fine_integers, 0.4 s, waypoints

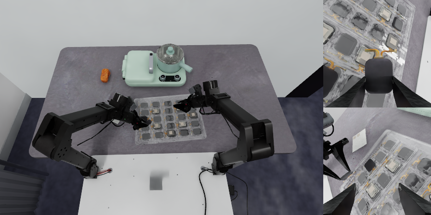R 290 -116 146, 19 84 -51, 65 -49 -57, 54. L 218 52 82, -4 -76 -65, -80 -37 48, 34. Camera -145 -11 916, 48 -3 -88, -3 -100 2
28992,-11626,14552,-20634,-6650,-6255,5432,21764,5233,8246,20618,-10505,4335,3368

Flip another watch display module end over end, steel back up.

29414,-8471,15457,-18984,-2474,-5271,5510,24403,3459,11853,19147,-5085,4046,2778
